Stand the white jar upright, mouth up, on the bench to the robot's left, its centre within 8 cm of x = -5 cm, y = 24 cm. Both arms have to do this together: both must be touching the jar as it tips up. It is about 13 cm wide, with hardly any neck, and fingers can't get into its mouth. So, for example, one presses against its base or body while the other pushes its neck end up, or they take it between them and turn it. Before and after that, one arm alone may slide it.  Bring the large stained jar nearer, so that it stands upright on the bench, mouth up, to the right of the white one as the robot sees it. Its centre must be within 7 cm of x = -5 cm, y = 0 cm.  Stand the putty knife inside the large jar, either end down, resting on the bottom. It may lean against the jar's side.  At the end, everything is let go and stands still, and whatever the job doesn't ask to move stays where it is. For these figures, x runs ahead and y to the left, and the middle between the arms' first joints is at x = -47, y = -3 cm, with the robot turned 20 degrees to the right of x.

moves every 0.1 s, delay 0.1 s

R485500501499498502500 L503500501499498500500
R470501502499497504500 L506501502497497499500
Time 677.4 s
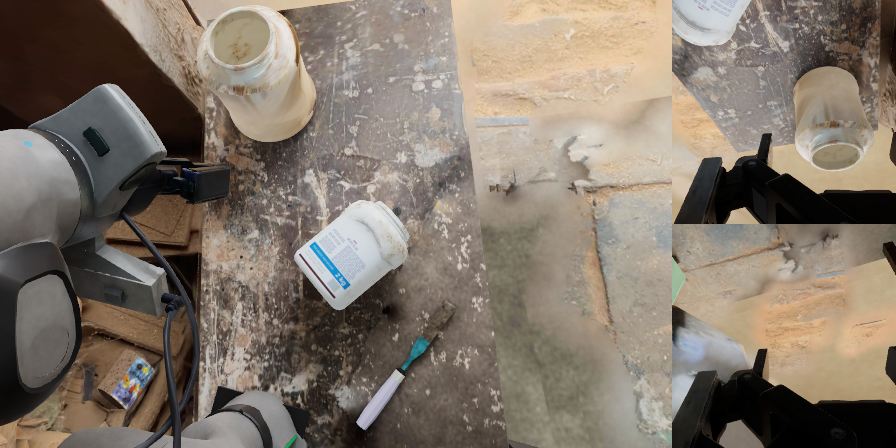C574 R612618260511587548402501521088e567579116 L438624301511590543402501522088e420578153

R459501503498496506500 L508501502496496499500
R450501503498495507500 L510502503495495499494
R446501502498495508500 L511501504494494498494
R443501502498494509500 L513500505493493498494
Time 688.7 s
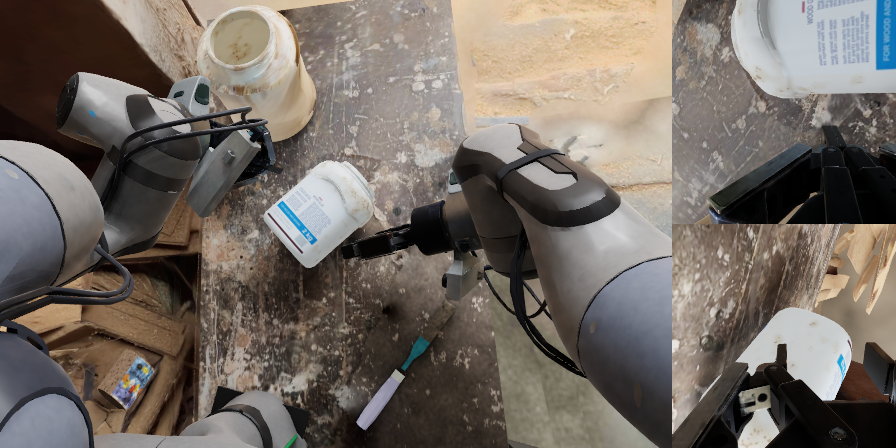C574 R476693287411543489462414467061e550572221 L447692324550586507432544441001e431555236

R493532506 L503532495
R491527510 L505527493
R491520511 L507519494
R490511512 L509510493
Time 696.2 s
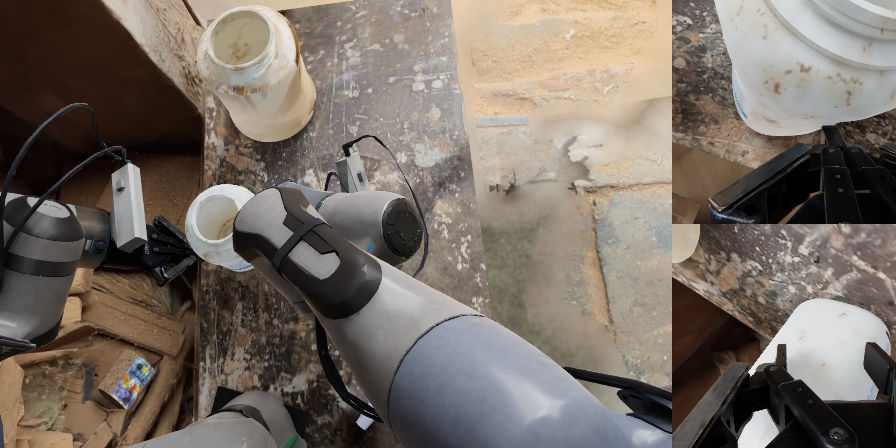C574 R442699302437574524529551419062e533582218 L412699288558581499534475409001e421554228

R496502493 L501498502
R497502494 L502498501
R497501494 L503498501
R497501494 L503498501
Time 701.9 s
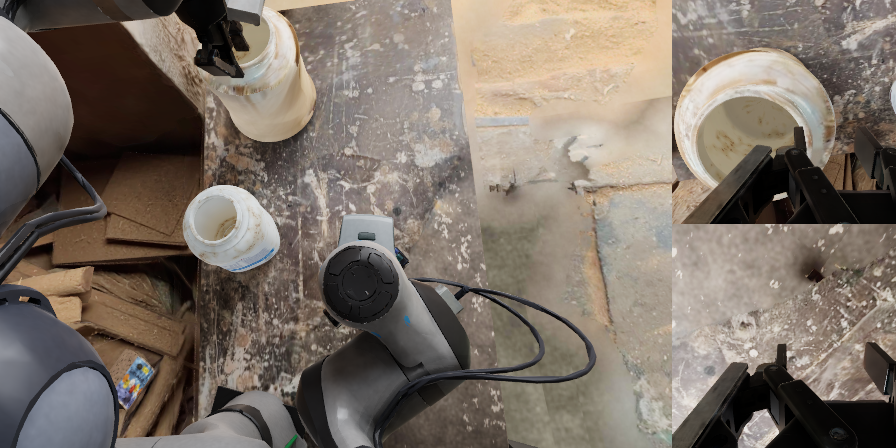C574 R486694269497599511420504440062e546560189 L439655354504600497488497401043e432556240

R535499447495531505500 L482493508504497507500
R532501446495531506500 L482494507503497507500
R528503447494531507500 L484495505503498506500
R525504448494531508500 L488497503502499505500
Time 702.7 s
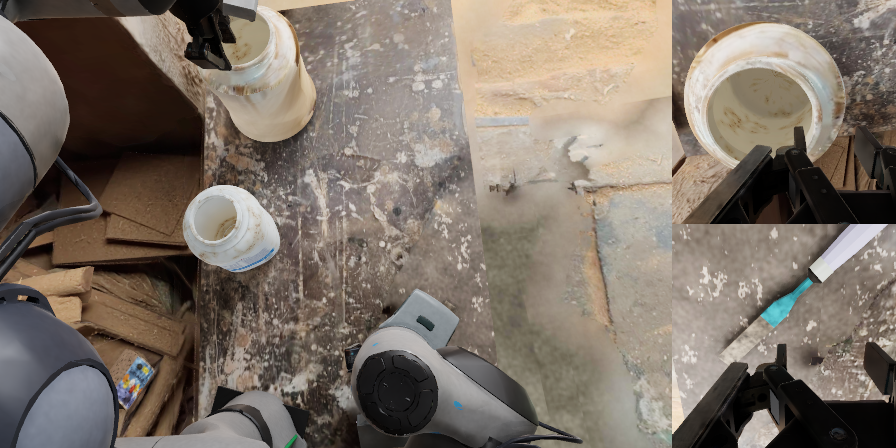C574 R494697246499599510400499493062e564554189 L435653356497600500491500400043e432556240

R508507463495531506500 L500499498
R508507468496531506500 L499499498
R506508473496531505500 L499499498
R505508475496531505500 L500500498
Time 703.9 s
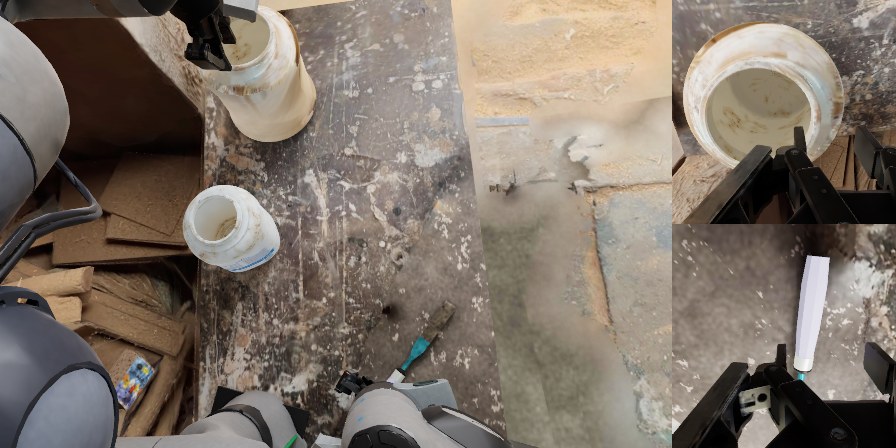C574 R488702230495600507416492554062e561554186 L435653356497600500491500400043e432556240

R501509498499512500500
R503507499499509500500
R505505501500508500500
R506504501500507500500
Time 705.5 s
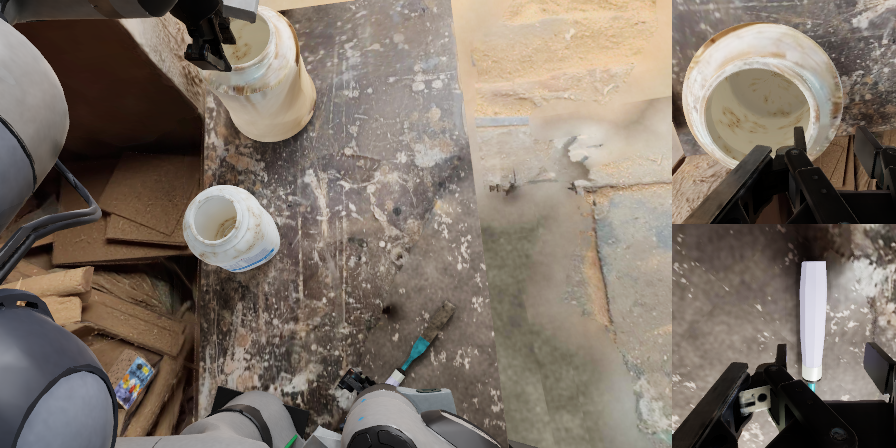C574 R488705229496600507423492563062e557555185 L435653355497600500491500400043e432556239

R494507492500498500500 L500509502
R490513486500497500500 L501516504
R488516483501496500500 L501519505
R489520485501497499500 L500522505
R491521488501498498500 L500522506
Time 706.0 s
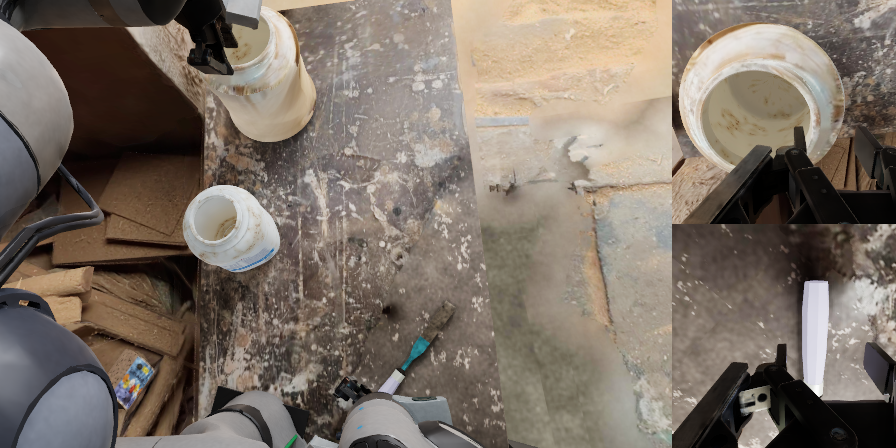C574 R485707225494600506422492562062e554556184 L435656355497600501490501400043e432556240

R492520492501498498500 L500521506
R492515496 L500518506
R492513500 L500516506
R492511502 L499515506
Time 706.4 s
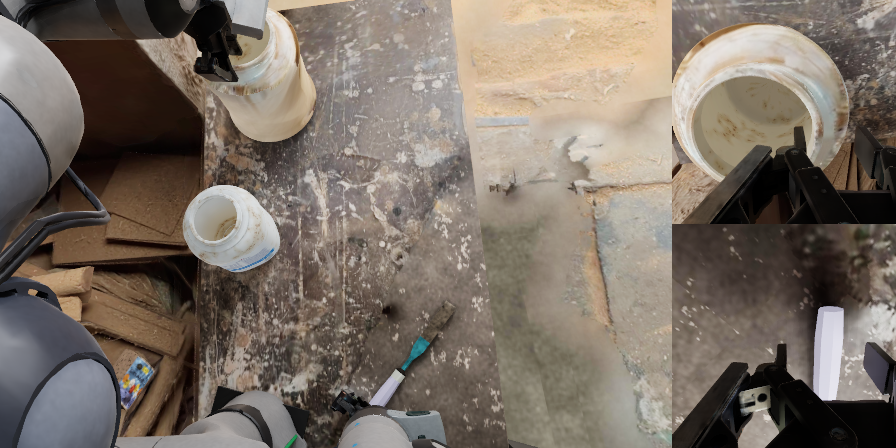C574 R484712221495600506421492561062e549558181 L435661355498600501490500400043e432557241

R492511502 L499514506
R494509503 L499512506
R494510504 L499509506
R495510504 L499507506
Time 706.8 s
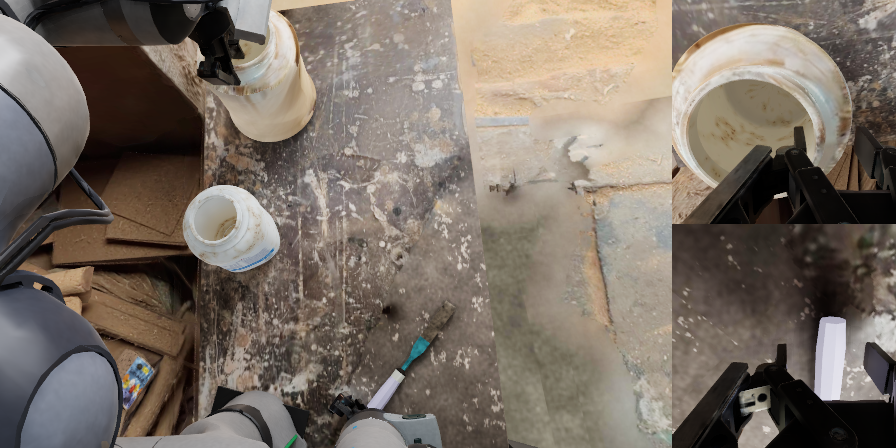C574 R484714220495600506421492561062e546559180 L435663355498600501490500400043e432557242

R495509504 L499506506
R495507505 L499505506
R495506505 L499504506
R495504504 L500501505
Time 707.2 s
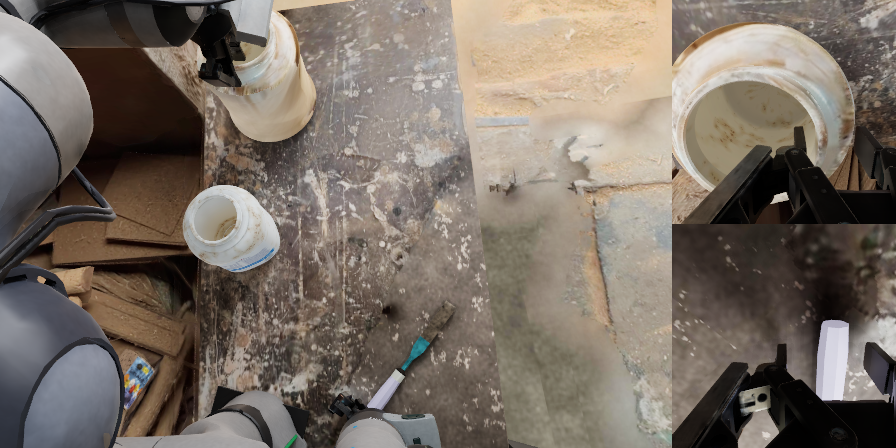C574 R483715220495600507421492561062e544560180 L435665356497600500490500401043e432557243

R496503504 L500499504
R496503504 L500498503
R497503504
R498503503
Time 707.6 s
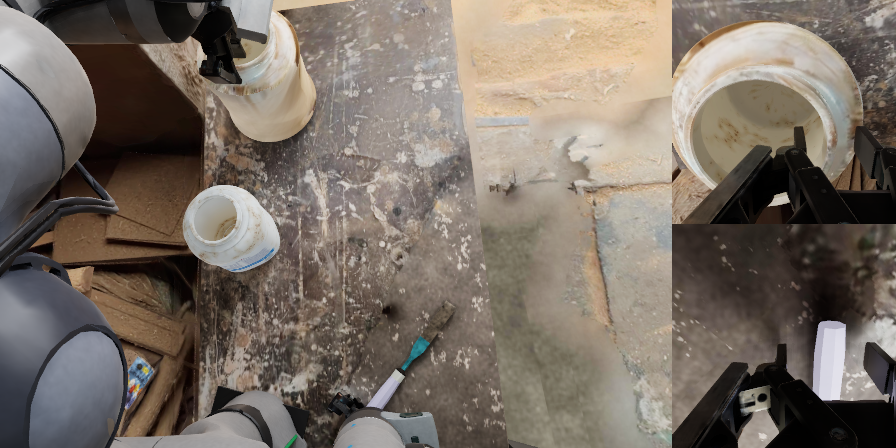C574 R483716221495600507421492560062e543560181 L435665357497600501490500401043e432558244

R499502501 L500499497
L500500497
L500500497
R500499498 L501500497
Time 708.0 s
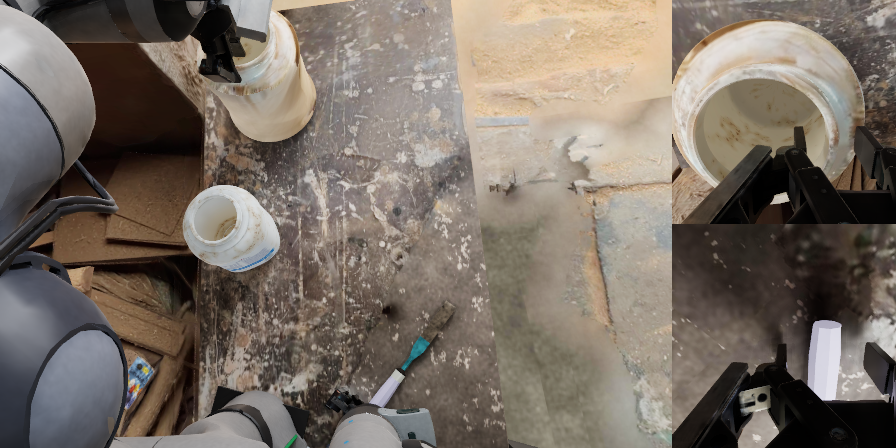C574 R482716221496600507420492560062e542561181 L435665357497600501490500400043e432558244

R501499499 L501500497
R501499499 L501500498
R501499499
R501499499
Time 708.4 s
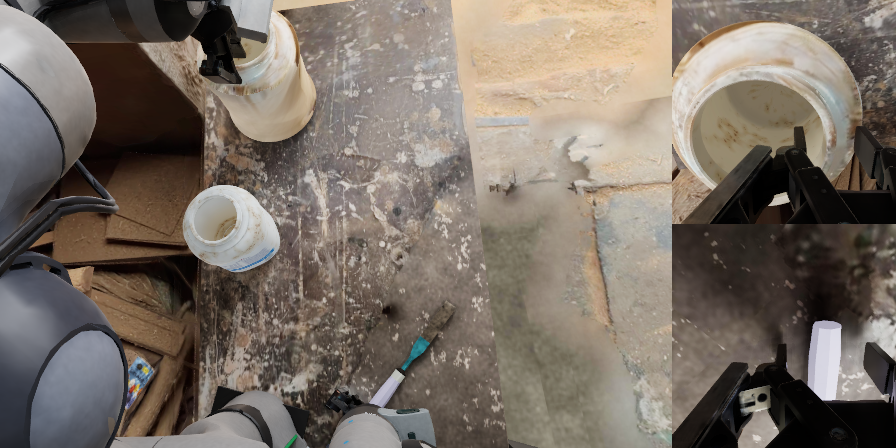C574 R482716221496600507420492560062e542561181 L435665357497600500490500400043e432558244

R501499499
R501499498
R501499498500500500460 L500499499500500500460
R501499499500500500460 L500499499500500500460
R501499499500500500460 L500499499500500500460
R501499498500500500460 L500499499500500500473
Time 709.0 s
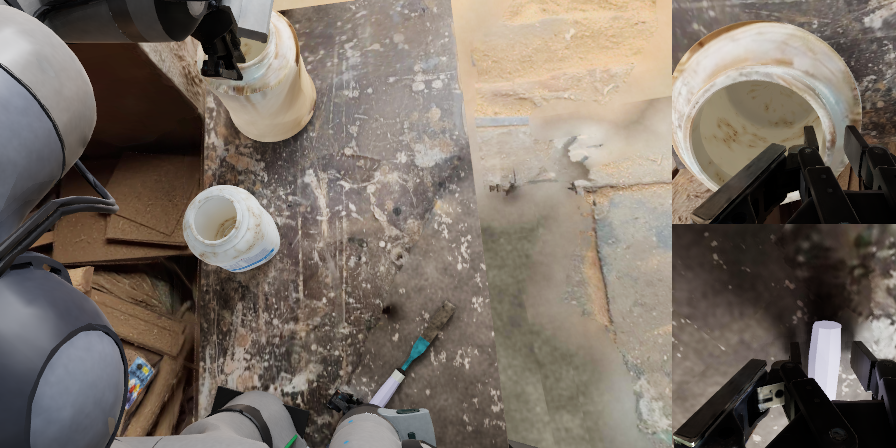C574 R482716221495600507421492560027e542561181 L435665357497600500490500400013e432558244

R501499499500500500474 L500499500500500500488
R502496498500500500478 L500499500500500499491
R502496499500500500478 L500499500500500499491
R502496499500500500478 L500499500500500499491
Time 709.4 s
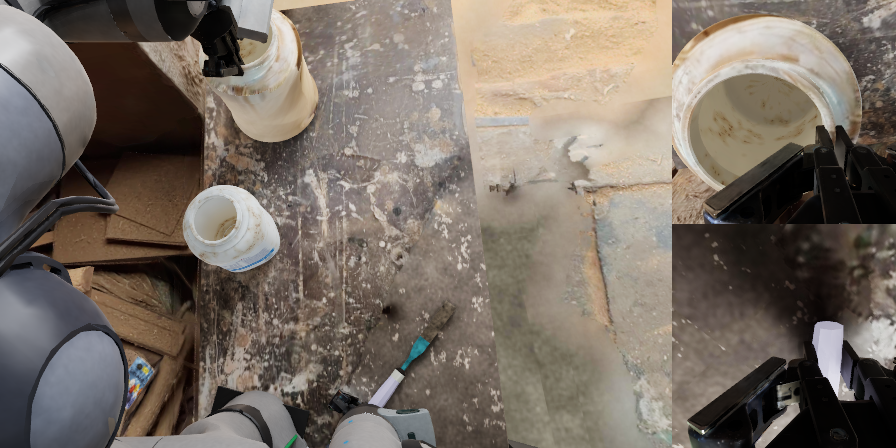C574 R482716221496600507420492560023e542561181 L435665357497600499491499400009e432558244

R501496499
R501496499
R501496499
R501496499
R502489499 L500492501
R502482500 L500484501
R510468504 L501471501
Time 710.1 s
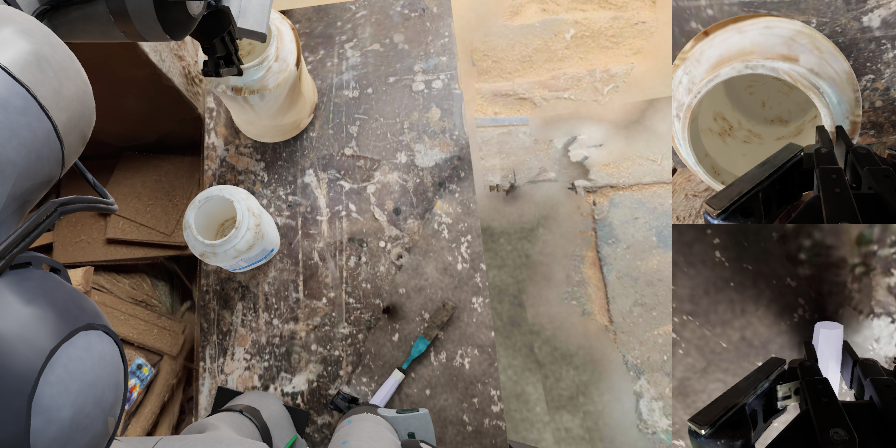C574 R483715222497600508420493559023e545560181 L434664356497600499491499400009e432558244

R517456507 L503459501
R524452509 L504464501
R527453507497502503490 L504473500
R526458504496501504490 L504485499
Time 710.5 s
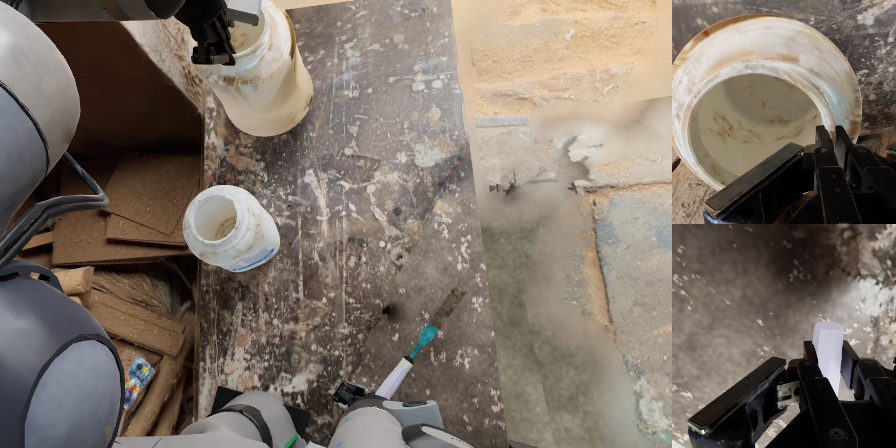C574 R488704227499600510420493559023e558555185 L434656357497600499492499400009e432557243

R520466502497501504490 L505493499
R516472504498501504490 L505496499
R512477506499501503490 L505496499
R510481507 L504496499
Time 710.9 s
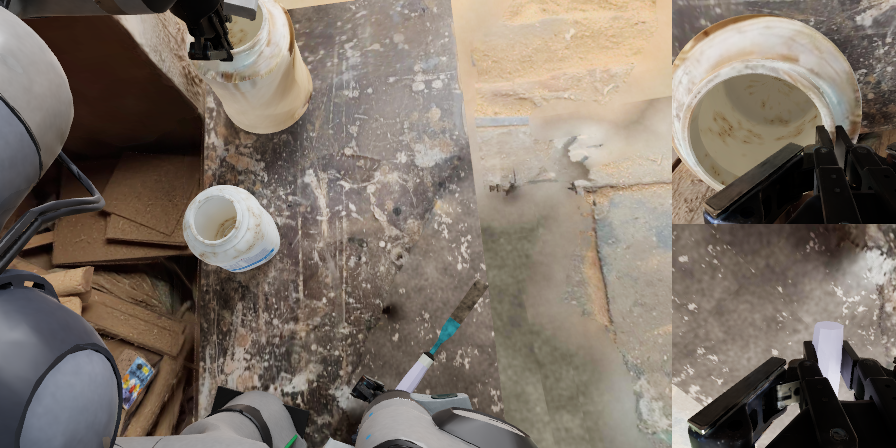C574 R495696228497600507420494559023e575553190 L434655357497600499492499400009e432557242

R508483507 L502496499
R506485506 L501497499
R505486506
R504486505
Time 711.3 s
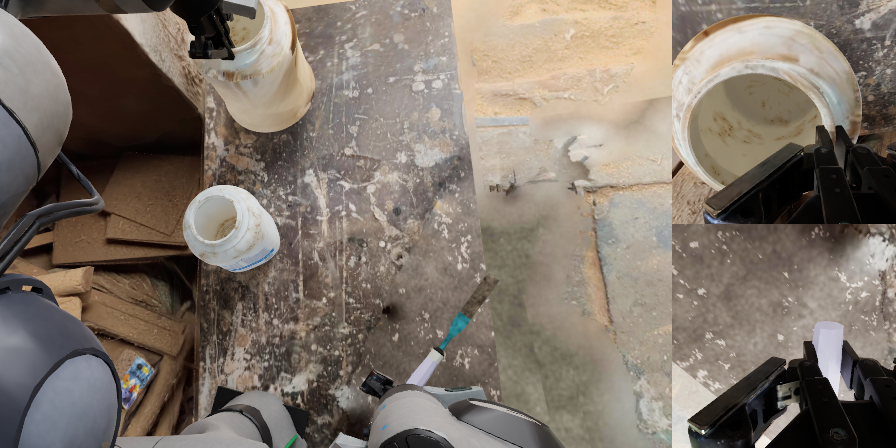C574 R497693230497600506420494560023e582553192 L435654357498600500491499400009e432557241

R504486505
R504486505
R502488504
R500489503
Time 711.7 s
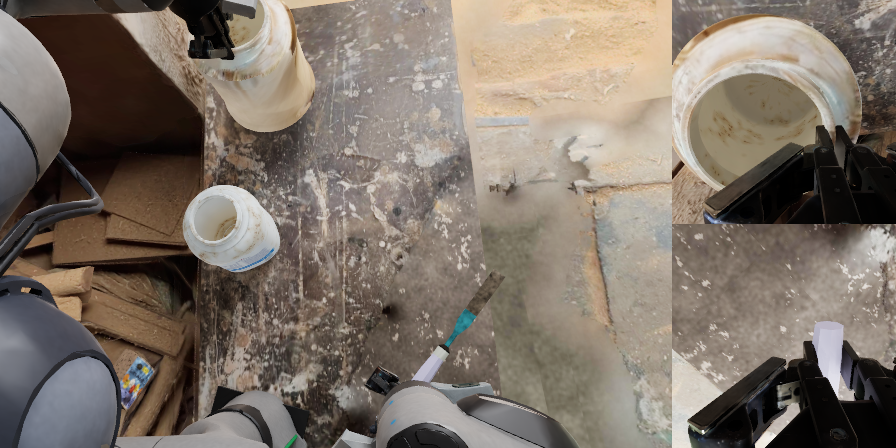C574 R499691231497600506420494560023e585553192 L435654357498600500491499400009e432557241

R499491502
R498492502
R498493503
R498493503
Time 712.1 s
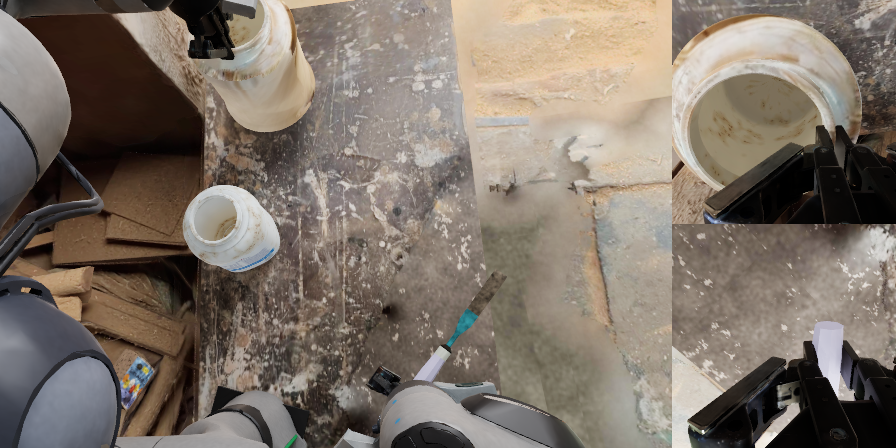C574 R499691231497600506420494560023e587553192 L435654357498600500491499400009e432557241

R498494503
R499495502
R499497501
R500499500
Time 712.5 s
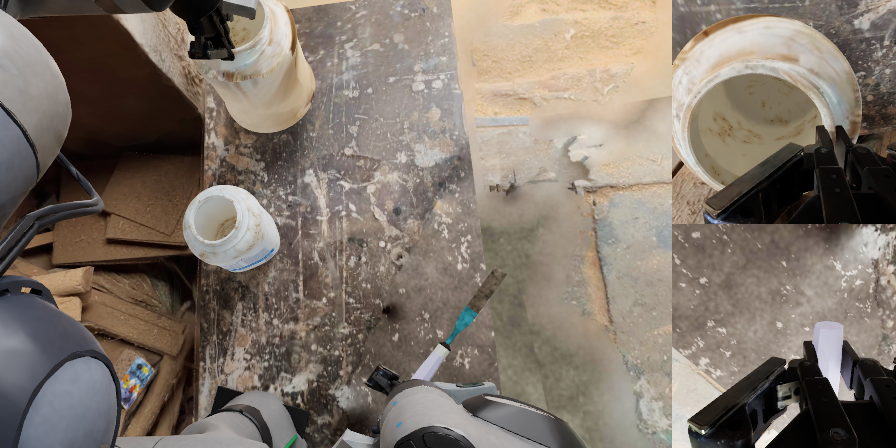C574 R499689232495600507420492560023e588553191 L435654357498600499490499400009e432557241

hold
R500502499
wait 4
R505495495499500501490 L508499488
R511490491 L516499476501501500491
R513488489498501502490 L518498471
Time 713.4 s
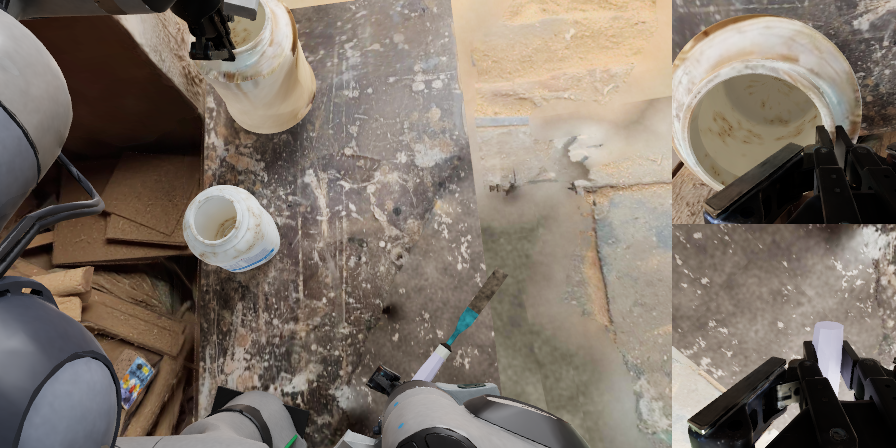C574 R500689231496600507420493560022e590553191 L436654355498600499490498401009e433556239

R515484487497501503490 L522496464501501501491
R516482485497501504490 L523494459502501501492
R517481485497501504490 L524494459
R517480484497501504490 L525495457
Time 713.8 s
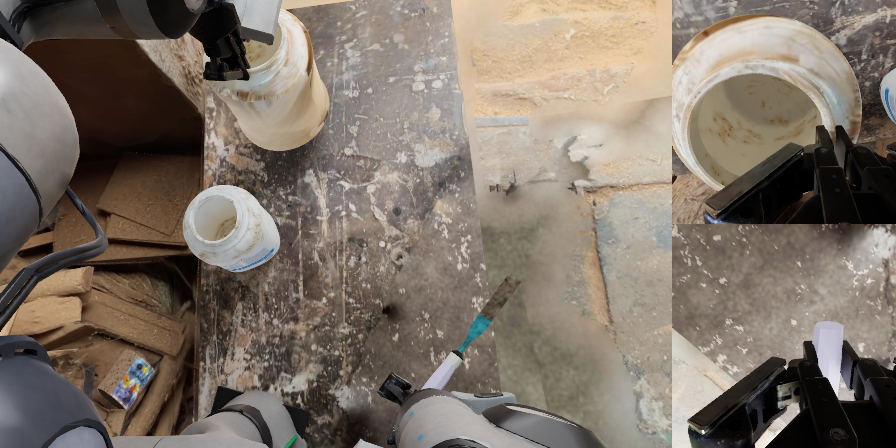C574 R504685228495600505421493561022e599555190 L443654345498600498486497401009e434554232

R517478484496500504490 L526496456503499500492
R516478485496500504490 L524497458
R515477485496500505490 L525497458503499500492
R515477485496500505490 L525497457
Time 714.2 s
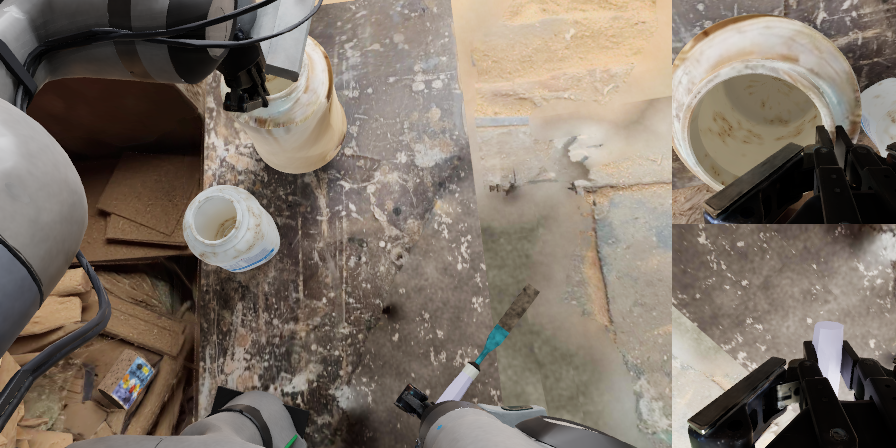C574 R509680225492600502422493562022e612559188 L451654333498600498484498401009e435552221

R514478485496500505490 L524497459502499501492
R513476485496499505490e549528491 L525497459
R512475484495499505490e548530491 L526497459503499500492
R510475485495499506490 L525496460503499500492
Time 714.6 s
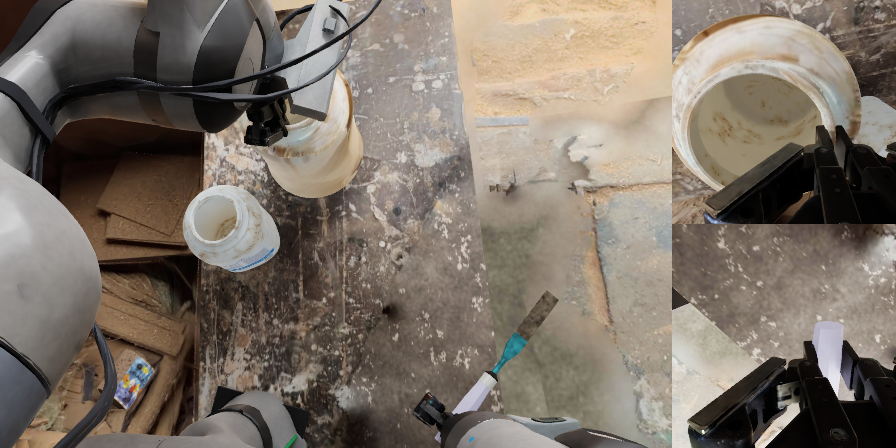C574 R513674222490599500423492563022e624565185 L458654321498600498482497402009e436552211

R509473485495500506490 L525497459503500500492
R509473485494500506490 L525497458503500500492
R508474484494500506490 L524497460503499500492
R506472485493499506490 L524498459503499500492
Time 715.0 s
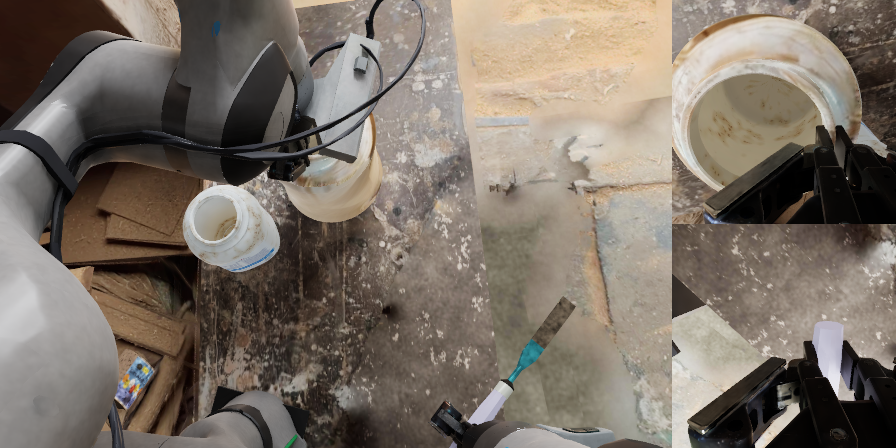C574 R516666220486599498424491565022e635572183 L466655310498600498480497402009e435552202

R504471486493499506490 L524498458503500500492
R503471487493498506490 L523498460
R502468489493498507490 L524500459503500501492
R501466491493498507490 L524502459503501501492
